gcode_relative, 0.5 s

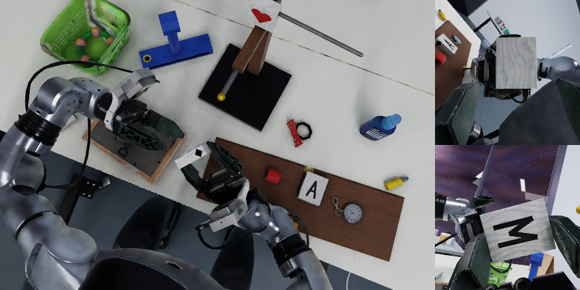R 224 35 177, 29 76 58, 62 -61 49, 56. L 231 87 176, -11 -99 7, -53 12 84, 67. Camera 133 -37 833, 18 7 -98, 37 -93 0

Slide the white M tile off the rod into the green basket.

T1 G91 G1 X-0.1 Y0.4 Z0.0 A-0.2 B-0.2 C0.1 S44.9
T2 G91 G1 X-1.4 Y-15.8 Z0.8 A0.2 B0.0 C0.0 S68.1
